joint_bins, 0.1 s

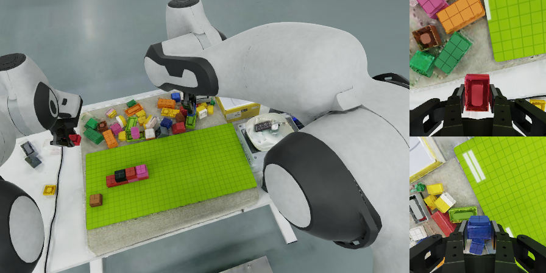R joints 10 35 1 -86 -1 120 83, 690 -111 184, -1 -1 -100, -90 44 0, 29. L joints -1 40 3 -90 -2 134 62, 721 285 111, 8 1 -100, -97 23 -7, 30. Camera 150 0 809, 54 -15 -82, -27 -96 0

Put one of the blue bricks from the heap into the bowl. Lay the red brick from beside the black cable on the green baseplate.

124 122 128 120 128 130 119 0 125 124 128 121 129 131 125 0
